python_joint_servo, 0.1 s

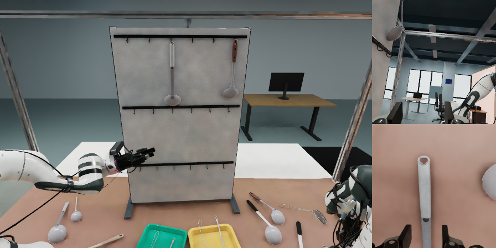R joints -12 -3 -25 -148 -9 141 -43, 332 -783 117, -10 -3 -99, 26 -97 0, 39. L joints -99 -34 76 -132 -97 119 131, 487 175 539, 8 -94 33, -99 -5 10, 51. Camera -394 -2 1057, 92 1 -38, 2 -100 0
right.servo_j([-0.206, -0.048, -0.431, -2.587, -0.160, 2.468, -0.758])
right.gripper.move(0.039)
left.servo_j([-1.726, -0.599, 1.321, -2.298, -1.687, 2.081, 2.282])
left.gripper.move(0.051)

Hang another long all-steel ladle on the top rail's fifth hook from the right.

right.servo_j([-0.201, -0.022, -0.424, -2.587, -0.182, 2.477, -0.761])
right.gripper.move(0.040)
left.servo_j([-1.748, -0.576, 1.296, -2.258, -1.669, 2.067, 2.314])
